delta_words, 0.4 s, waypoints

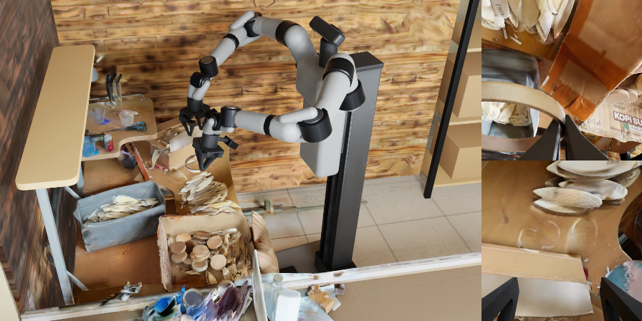R -168 1056 1743, -3 100 -5, -62 -6 -78, 59. L -126 1057 1501, -24 96 -13, 54 2 -84, 4. Camera 1267, 0 56 83, 100 0 0

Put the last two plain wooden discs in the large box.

R left 40 up 13 away 108 tipaway 2 cw 8 tipright 2 open 1 L left 50 down 21 away 109 tipnear 2 cw 2 tipleft 2 close 4
